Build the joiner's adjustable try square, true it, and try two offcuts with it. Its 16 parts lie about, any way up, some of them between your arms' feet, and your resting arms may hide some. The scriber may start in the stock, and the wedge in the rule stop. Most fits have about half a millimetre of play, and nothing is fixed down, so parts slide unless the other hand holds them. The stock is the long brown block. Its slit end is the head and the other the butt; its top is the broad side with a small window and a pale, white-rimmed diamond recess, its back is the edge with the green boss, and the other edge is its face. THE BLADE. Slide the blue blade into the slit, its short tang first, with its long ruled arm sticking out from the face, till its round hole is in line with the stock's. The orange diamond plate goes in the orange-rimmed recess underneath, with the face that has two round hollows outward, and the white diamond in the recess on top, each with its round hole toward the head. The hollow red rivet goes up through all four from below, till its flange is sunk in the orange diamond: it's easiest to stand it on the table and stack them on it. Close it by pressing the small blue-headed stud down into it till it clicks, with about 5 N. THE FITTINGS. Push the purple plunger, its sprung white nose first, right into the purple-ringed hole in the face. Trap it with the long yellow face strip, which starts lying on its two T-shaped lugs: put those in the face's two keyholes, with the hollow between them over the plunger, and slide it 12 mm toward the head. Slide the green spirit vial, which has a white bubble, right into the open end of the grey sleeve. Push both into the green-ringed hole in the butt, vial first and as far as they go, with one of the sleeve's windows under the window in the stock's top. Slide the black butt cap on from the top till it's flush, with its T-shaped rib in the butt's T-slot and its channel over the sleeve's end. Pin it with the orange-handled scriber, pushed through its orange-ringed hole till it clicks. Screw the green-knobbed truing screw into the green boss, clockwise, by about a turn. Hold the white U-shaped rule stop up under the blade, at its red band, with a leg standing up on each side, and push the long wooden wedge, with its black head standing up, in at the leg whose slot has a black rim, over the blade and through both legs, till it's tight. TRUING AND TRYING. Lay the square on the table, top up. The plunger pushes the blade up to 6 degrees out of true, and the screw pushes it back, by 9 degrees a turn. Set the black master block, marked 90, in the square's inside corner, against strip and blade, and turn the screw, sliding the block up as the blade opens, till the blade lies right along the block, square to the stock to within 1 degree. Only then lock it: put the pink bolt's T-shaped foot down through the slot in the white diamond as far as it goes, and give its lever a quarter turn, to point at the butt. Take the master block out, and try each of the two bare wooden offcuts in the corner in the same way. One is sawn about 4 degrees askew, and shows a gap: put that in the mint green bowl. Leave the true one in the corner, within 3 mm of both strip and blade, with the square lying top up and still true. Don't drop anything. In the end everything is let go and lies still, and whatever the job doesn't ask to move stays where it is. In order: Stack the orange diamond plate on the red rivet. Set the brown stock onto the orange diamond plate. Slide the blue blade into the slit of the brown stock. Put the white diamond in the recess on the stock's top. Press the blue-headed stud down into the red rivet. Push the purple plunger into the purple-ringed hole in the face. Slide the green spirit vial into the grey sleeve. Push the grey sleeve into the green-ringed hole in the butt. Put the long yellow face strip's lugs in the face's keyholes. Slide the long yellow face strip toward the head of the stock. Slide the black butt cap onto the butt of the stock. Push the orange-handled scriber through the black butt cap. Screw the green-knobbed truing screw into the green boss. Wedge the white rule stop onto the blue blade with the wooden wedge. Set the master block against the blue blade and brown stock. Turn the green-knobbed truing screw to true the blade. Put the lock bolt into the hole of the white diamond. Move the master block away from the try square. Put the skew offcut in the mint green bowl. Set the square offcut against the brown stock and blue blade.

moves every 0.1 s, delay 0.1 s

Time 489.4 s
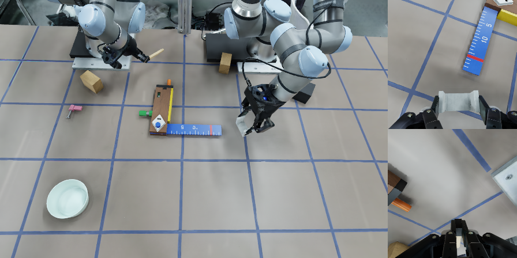C560 R457682439537585538428501569012 L550680360463593493466493594061

L495497501499505502490
L498498500
L499498499
hold
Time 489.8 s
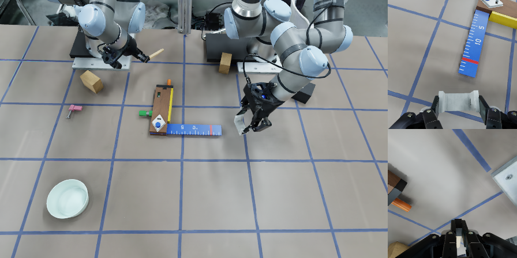C560 R457682439537585538428501569012 L548679361460592495472493596061

hold
L498503500499502500490
L491513503498508503490
L483525507496516506490
